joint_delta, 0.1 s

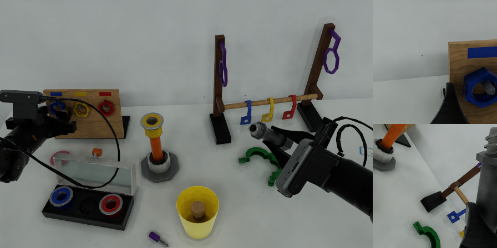R joints 17 105 -31 -23 -60 -38, 387 -114 151, 81 57 -16, 50 -51 70, 22. L joints 11 124 -62 23 -39 -12, 548 352 88, 94 -6 -35, -8 -100 -5, 50. Camera 10 33 579, 70 2 -71, -1 -100 -4

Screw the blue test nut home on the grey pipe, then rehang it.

R500500500500500500478 L494500490494511505493
